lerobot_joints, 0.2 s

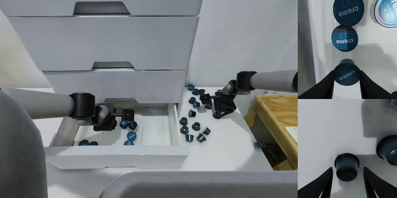R joints -63 39 -84 -66 8 17 -51, 517 -284 27, 0 0 -100, 100 -5 0, 44. L joints -66 64 -94 -116 9 36 -19, 418 214 82, 33 -7 -94, -94 0 -33, 36. Torso joints 580. Base. Camera 64 61 589, 70 0 -72, 0 -100 0
{"right_j1.pos": -62.6, "right_j2.pos": 39.5, "right_j3.pos": -84.0, "right_j4.pos": -65.9, "right_j5.pos": 8.0, "right_j6.pos": 17.3, "right_j7.pos": -51.1, "right_grip.pos": 48, "left_j1.pos": -66.1, "left_j2.pos": 64.3, "left_j3.pos": -94.3, "left_j4.pos": -115.6, "left_j5.pos": 9.2, "left_j6.pos": 35.7, "left_j7.pos": -18.9, "left_grip.pos": 40, "t1.pos": 579.8, "forward.pos": 0.0, "left.pos": 0.0, "turn_left.pos": 0.0}

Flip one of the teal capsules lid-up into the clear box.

{"right_j1.pos": -62.4, "right_j2.pos": 39.3, "right_j3.pos": -84.0, "right_j4.pos": -65.8, "right_j5.pos": 8.0, "right_j6.pos": 17.3, "right_j7.pos": -51.0, "right_grip.pos": 49, "left_j1.pos": -65.2, "left_j2.pos": 63.6, "left_j3.pos": -94.0, "left_j4.pos": -114.6, "left_j5.pos": 9.1, "left_j6.pos": 35.5, "left_j7.pos": -18.7, "left_grip.pos": 37, "t1.pos": 579.8, "forward.pos": 0.0, "left.pos": 0.0, "turn_left.pos": 0.0}
